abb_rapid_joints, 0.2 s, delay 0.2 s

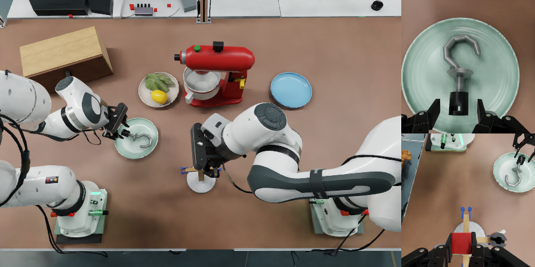R joints 72 -12 8 -140 20 151 -31, 84 26 291, -5 43 -90, 100 10 -1, 27. L joints 5 -4 -30 -166 -48 154 130, 288 374 52, -11 -27 -96, -94 34 1, 56. Camera -106 22 1058, 36 1 -93, 0 -100 -1
T_ROB_R: MoveAbsJ [71.6,-12.1,8.1,-140.1,19.8,151.0,-30.7], vmax, fine, tool0;
T_ROB_R: g_MoveTo 27.3;
T_ROB_L: MoveAbsJ [5.0,-3.9,-30.0,-165.6,-47.9,154.5,129.9], vmax, fine, tool0;
T_ROB_L: g_MoveTo 56.4;

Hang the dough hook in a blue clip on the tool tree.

T_ROB_R: MoveAbsJ [71.4,-11.7,8.0,-140.3,19.4,151.1,-30.8], vmax, fine, tool0;
T_ROB_R: g_MoveTo 0.2;
T_ROB_L: MoveAbsJ [4.1,-0.4,-30.7,-165.3,-49.9,158.1,131.4], vmax, fine, tool0;
T_ROB_L: g_MoveTo 55.9;
